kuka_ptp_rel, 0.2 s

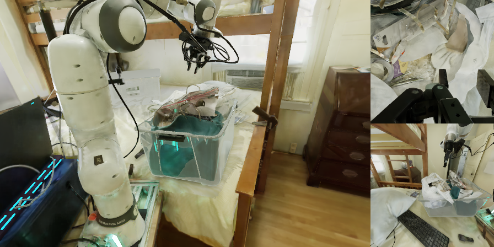R joints 29 3 28 -93 20 98 -11, 538 -252 471, 25 27 -93, 35 87 34, 32. Camera -405 -271 657, 89 7 -46, 5 -100 -6

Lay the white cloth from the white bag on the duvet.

PTP_REL {A1 0.98, A2 2.06, A3 0.55, A4 -2.21, A5 -0.22, A6 4.31, A7 -1.35}
GRIP(32.0)
